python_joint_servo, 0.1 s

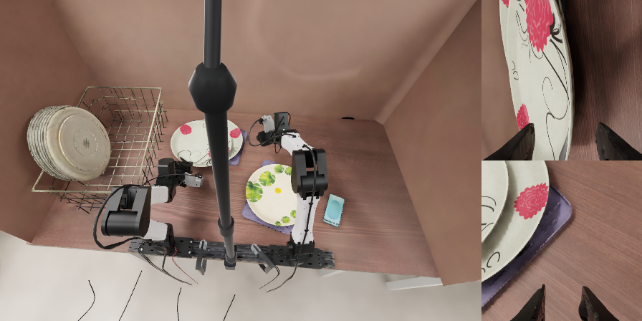R joints 10 120 86 -17 -22 -12, 518 -92 102, 52 46 -72, 53 -83 -15, 21. L joints 2 80 17 28 16 100, 338 219 71, 80 -24 -55, -53 14 -83, 42. Camera -180 -30 964, 54 2 -84, 8 -100 2
right.servo_j([0.181, 2.088, 1.509, -0.299, -0.379, -0.217])
right.gripper.move(0.021)
left.servo_j([0.034, 1.397, 0.301, 0.484, 0.282, 1.743])
left.gripper.move(0.042)

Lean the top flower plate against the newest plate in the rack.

right.servo_j([0.174, 2.067, 1.502, -0.303, -0.417, -0.256])
right.gripper.move(0.020)
left.servo_j([0.030, 1.402, 0.301, 0.489, 0.283, 1.737])
